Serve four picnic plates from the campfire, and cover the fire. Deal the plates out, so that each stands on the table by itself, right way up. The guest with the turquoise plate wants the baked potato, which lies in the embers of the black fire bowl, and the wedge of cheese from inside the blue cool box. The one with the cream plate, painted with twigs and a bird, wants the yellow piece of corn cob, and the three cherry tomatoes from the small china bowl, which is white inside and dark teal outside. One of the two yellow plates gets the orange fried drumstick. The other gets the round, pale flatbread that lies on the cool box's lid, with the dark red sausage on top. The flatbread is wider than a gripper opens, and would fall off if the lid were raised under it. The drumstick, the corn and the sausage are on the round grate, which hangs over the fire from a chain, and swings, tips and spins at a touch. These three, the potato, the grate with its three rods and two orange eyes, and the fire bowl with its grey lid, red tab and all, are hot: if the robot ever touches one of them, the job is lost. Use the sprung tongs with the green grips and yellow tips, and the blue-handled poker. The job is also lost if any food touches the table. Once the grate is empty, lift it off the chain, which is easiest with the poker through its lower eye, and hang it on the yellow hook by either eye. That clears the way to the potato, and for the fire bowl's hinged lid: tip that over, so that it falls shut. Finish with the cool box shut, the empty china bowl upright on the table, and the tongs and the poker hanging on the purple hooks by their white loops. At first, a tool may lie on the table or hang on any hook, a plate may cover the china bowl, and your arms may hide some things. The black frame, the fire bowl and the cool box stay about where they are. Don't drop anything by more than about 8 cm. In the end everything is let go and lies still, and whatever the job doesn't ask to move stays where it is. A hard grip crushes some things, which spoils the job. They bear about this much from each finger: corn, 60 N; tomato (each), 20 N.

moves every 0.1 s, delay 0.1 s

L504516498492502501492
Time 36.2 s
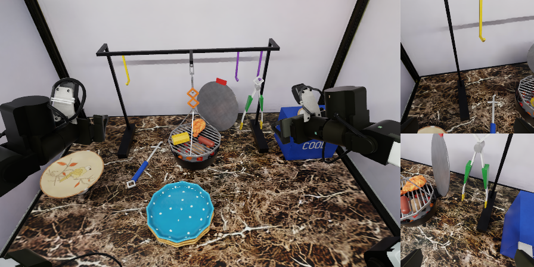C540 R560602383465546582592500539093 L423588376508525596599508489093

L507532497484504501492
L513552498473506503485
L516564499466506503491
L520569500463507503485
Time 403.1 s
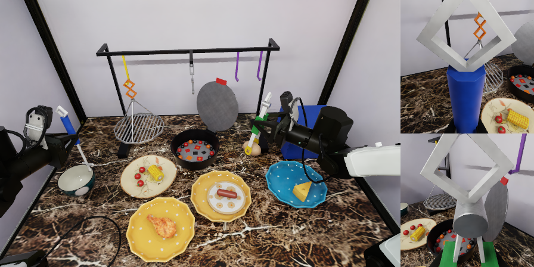C540 R543603387422501563563502578043 L409603372533521592594501466018

R552510476499506498500
R551511476500506498500
R547515479501506498500
R543517482502506498500
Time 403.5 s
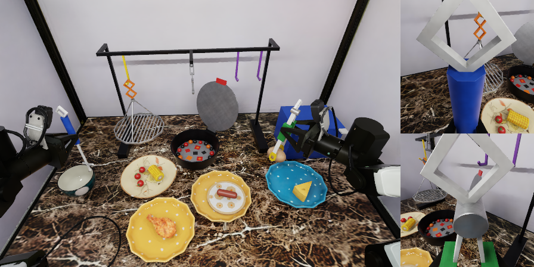C540 R562605380430501571571500570043 L409603372533521592594501466018

R529521488503504499500
R518522492505502499500
R506528497501500500500
R501535499497499500500
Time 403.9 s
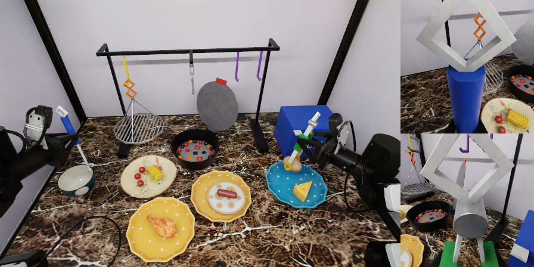C540 R573613377435502576576500565043 L409603372533521592594501466018

R500523500
R500509500
R500495500504500500500
R500492501504500500500
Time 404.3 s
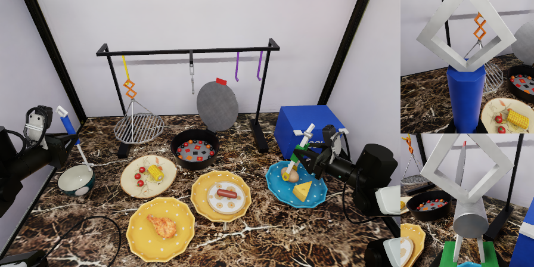C540 R573622377435506576576503565043 L409603372533521592594501466018

R500497500
hold
R500502500
R500503500
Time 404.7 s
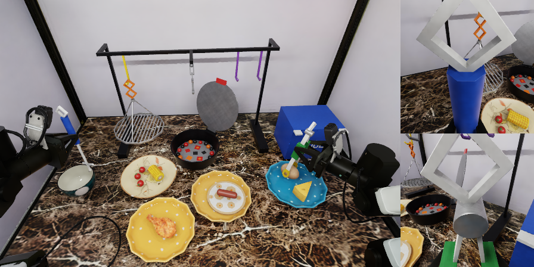C540 R573620377435503576576500565043 L409603372533521592594501466018

R500503500
R500503500
R500503500
R500503500
R500503500
R500503500
R500502500
R500502500
R500502500
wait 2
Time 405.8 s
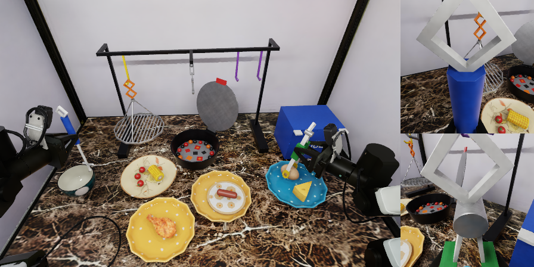C540 R573620377435504576576501565043 L409603372533521592594501466018

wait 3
R500502500
R500505500
R500509500
R500510500
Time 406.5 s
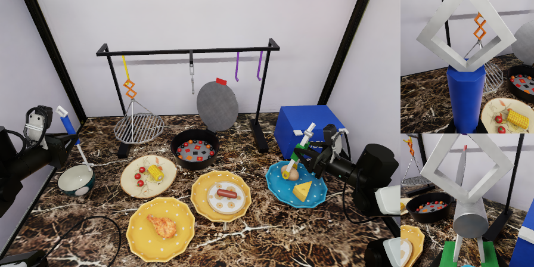C540 R573622377435505576576502565043 L409603372533521592594501466018

R500507499
R500503500504500500500
R500499499505500500500
R500499500503500500500
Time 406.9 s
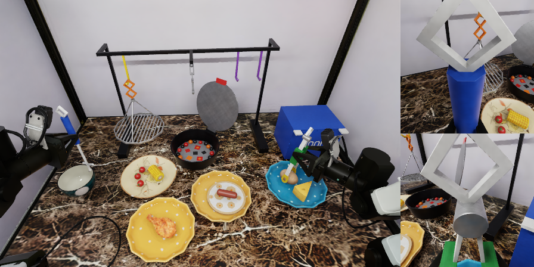C540 R572625377435506576576503565043 L409603372533521592594501466018

hold
hold
hold
hold
R500496499502500500514
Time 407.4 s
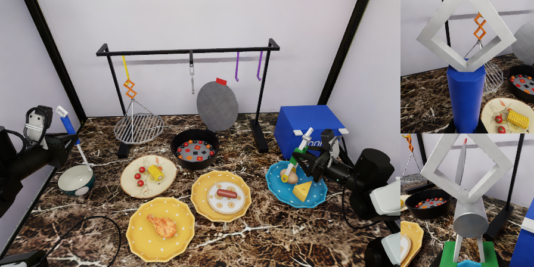C540 R572625377435505576576502565043 L409603372533521592594501466018

R500494499502500500507
R500495499
R500496500500500500495
R500497500
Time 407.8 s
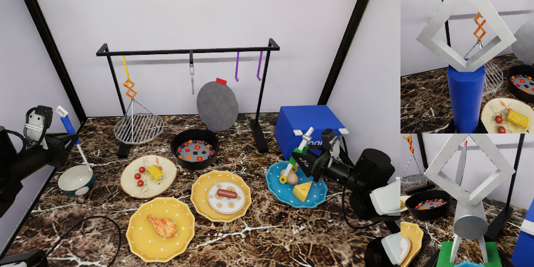C540 R572625376435504576576501565051 L409603372533521592594501466018

R500498500
R500494500
R500490500
R500484500
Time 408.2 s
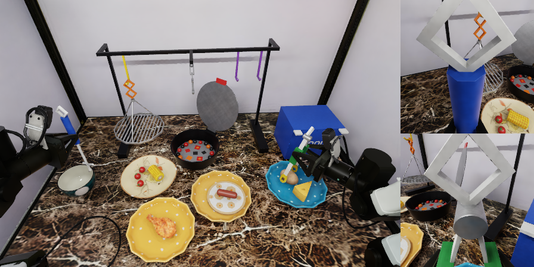C540 R572623376435503576576501565051 L409603372533521592594501466018

R500482502
R500477504
R500470506
R501469506
